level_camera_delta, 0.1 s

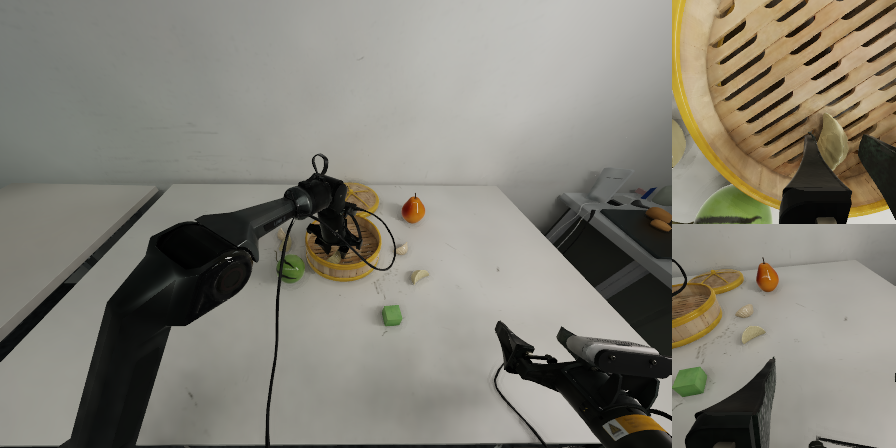R 343 391 156, 6 38 92, 100 5 -8, 100. L 8 470 403, 9 99 13, 91 -3 -41, 39. Camera 529, 1 68 74, 100 -2 0

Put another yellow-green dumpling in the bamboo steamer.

L464452509504496498501
